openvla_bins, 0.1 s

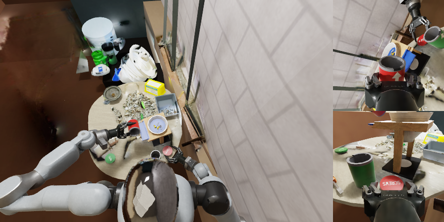R 10 286 1259, -68 -29 67, 64 -69 35, 81. L -202 106 1112, 79 -17 59, -20 84 51, 71. Camera 1281, 1 -45 -89

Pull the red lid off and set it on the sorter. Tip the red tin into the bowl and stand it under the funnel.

128 127 127 128 128 128 215 122 132 131 119 133 120 76
